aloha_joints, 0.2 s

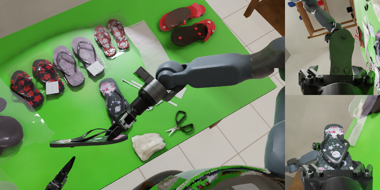R joints -4 38 -62 95 100 -29 -46, 320 44 179, -22 97 -12, 41 -2 -91, 84. L joints 94 -32 -24 -103 81 -26 -58, 314 159 201, 44 -88 17, 31 -3 -95, 88. Camera 118 37 958, 32 -20 -93, -54 -84 0
[1.635, -0.555, -0.414, -1.791, 1.419, -0.453, -1.006, 0.85, -0.075, 0.669, -1.076, 1.666, 1.752, -0.511, -0.801, 0.82]

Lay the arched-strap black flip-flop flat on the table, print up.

[1.794, -0.524, -0.474, -1.806, 1.265, -0.449, -0.991, 0.87, -0.022, 0.691, -1.104, 1.668, 1.650, -0.441, -0.750, 0.42]
